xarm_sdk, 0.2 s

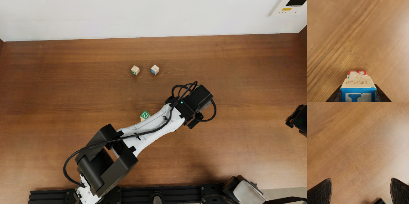R 193 -412 258, 26 -22 -94, -65 -76 0, 59. L 297 -132 85, 27 -33 -91, -79 -62 0, 30. Camera 69 30 787, 37 -2 -93, -3 -100 1
right.set_servo_cartesian([193.1, -412.2, 258.2, -180.0, -19.6, -40.7])
right.set_gripper_position(504)
left.set_servo_cartesian([296.6, -132.2, 84.7, -179.7, -25.1, -51.9])
left.set_gripper_position(255)

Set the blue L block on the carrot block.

right.set_servo_cartesian([193.1, -412.2, 258.2, -180.0, -19.6, -40.6])
right.set_gripper_position(511)
left.set_servo_cartesian([296.4, -132.0, 84.3, -179.8, -25.0, -51.9])
left.set_gripper_position(162)
